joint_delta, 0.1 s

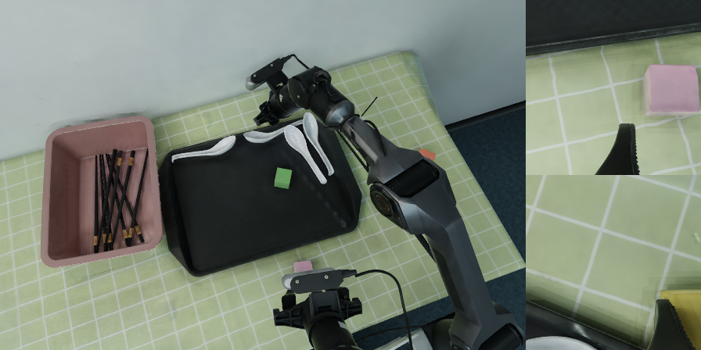R joints 13 147 -131 4 53 -8, 587 -165 30, 42 15 -90, 32 -95 0, 33. L joints -81 112 -72 45 51 -98, 176 -78 77, 55 -12 -83, -23 -97 -1, 61. Camera 154 21 758, 36 -13 -92, -35 -94 0

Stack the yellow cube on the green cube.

R500509498502497498467 L500500500500500500501
